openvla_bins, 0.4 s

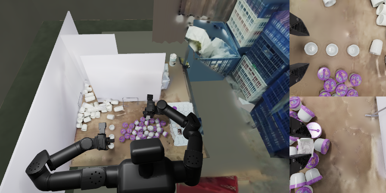R 35 175 1440, -5 42 91, 100 8 2, 36. L -278 340 1260, -2 25 97, 99 -10 5, 59. Camera 1417, 0 -53 -85

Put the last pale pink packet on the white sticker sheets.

132 128 130 128 129 127 78 128 128 128 128 128 128 142
